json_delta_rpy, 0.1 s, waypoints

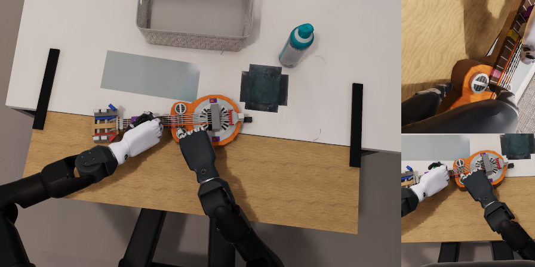R 478 32 54, 39 32 -86, 67 54 51, 55, tips -17 85 169, -16 160 178, -33 104 137, -39 104 115, -53 104 115. L 507 145 92, 62 25 -75, 19 -97 -16, 13, tips 42 111 146, 41 156 144, 50 116 106, 63 116 91, 86 113 82. Camera 297 -33 1038, 20 3 -98, 14 -99 0

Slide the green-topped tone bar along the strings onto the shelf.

{"right": {"position": {"x": 3.8, "y": 1.1, "z": 1.9}, "rotation": {"roll": 0.0, "pitch": 0.0, "yaw": 0.9}, "grip": 0.92, "thumb": {"thumb_x": 0.1, "thumb_y": 0.8, "thumb_z": -0.1}, "index": {"index_x": 0.0, "index_y": -1.1, "index_z": 0.1}}, "left": {"rotation": {"roll": 0.6, "pitch": 0.3, "yaw": 0.1}, "grip": 0.00, "thumb": {"thumb_x": 0.0, "thumb_y": -0.1, "thumb_z": 0.1}, "little": {"little_x": 0.0, "little_y": 0.0, "little_z": -0.1}}}
